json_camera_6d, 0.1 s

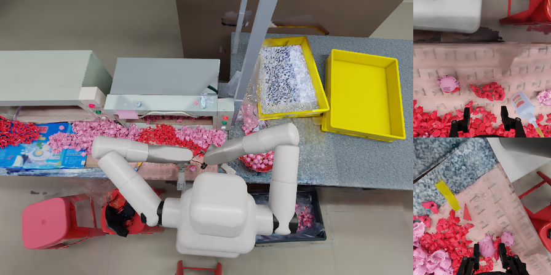R -8 145 1201, -17 30 94, -54 77 -34, 31. L -139 141 1216, -11 22 97, -99 0 -12, 49. Camera 1277, 1 -32 -95
{"right": {"position": [-0.008, 0.145, 1.201], "rotation": [0.825, 0.565, -0.029, -0.538, 0.769, -0.345], "gripper": 0.031}, "left": {"position": [-0.139, 0.141, 1.216], "rotation": [0.027, 0.974, -0.223, -0.993, 0.001, -0.116], "gripper": 0.049}}

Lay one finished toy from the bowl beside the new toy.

{"right": {"position": [-0.008, 0.149, 1.214], "rotation": [0.822, 0.569, -0.030, -0.543, 0.765, -0.345], "gripper": 0.024}, "left": {"position": [-0.140, 0.141, 1.216], "rotation": [0.027, 0.975, -0.222, -0.993, 0.001, -0.117], "gripper": 0.050}}
